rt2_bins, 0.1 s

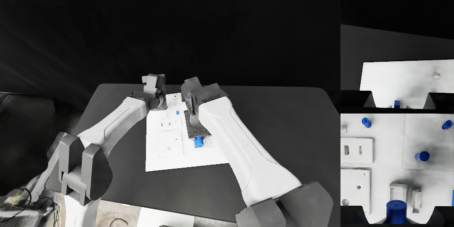R 410 -53 77, 19 7 -98, 23 -97 -2, 29. L 583 131 30, 66 10 -74, 15 -99 0, 23. Camera 188 -39 598, 53 17 -83, 13 -98 -12

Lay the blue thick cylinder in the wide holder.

0 129 128 126 128 128 127 255 128 128 128 128 128 128 173
